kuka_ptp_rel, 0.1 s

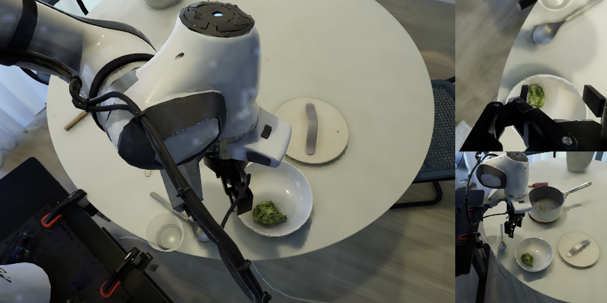R joints -17 -1 -6 -142 -12 140 13, 413 -204 152, -9 -12 -99, 45 88 -14, 68. Camera 273 -321 671, 35 30 -89, 65 -76 0

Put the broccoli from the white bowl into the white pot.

PTP_REL {A1 -0.08, A2 1.38, A3 -0.15, A4 1.16, A5 0.19, A6 0.15, A7 -0.21}
GRIP(68.1)
